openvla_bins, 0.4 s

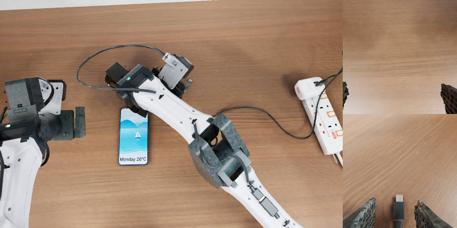R 31 -93 964, 63 -34 70, 68 68 -28, 36. L -261 14 842, -1 -10 100, 100 -1 1, 89. Camera 906, 0 -36 -93

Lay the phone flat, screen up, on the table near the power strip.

130 131 133 128 129 130 104 128 128 128 128 128 128 254
